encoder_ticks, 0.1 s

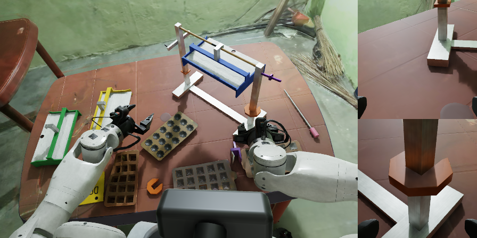R joints -31 -38 -5 -121 86 -3 -68, 463 -120 97, 85 4 -53, 5 -100 0, 67. L joints 91 -36 -79 -97 -41 15 -13, 525 288 101, 84 -37 -40, -44 -89 -9, 82. Camera -4 -11 851, 54 17 -82, 9 -99 -14
1697,1616,1990,673,3030,2019,1278,67,3083,1637,1154,942,1578,2223,1905,82

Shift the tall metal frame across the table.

1697,1616,1990,673,3030,2019,1278,68,3001,1594,1254,976,1526,2202,1978,82
